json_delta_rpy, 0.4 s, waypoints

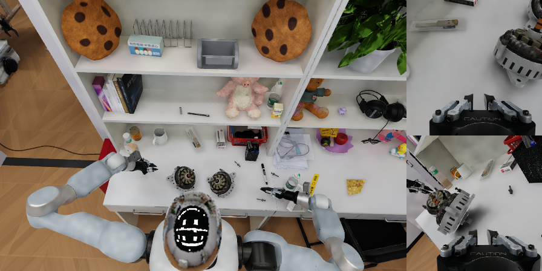R 397 -341 87, 36 86 -36, 61 -51 -61, 18. L 482 269 106, 34 -49 -80, -87 -48 -7, 19. Camera -143 -26 1368, 57 2 -82, 5 -100 1

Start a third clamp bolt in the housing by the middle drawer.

{"right": {"position": {"x": -24.9, "y": -40.5, "z": -17.1}, "rotation": {"roll": -10.7, "pitch": -17.8, "yaw": 17.1}}, "left": {"position": {"x": -4.6, "y": 68.1, "z": -24.3}, "rotation": {"roll": -14.4, "pitch": -3.1, "yaw": 22.5}}}
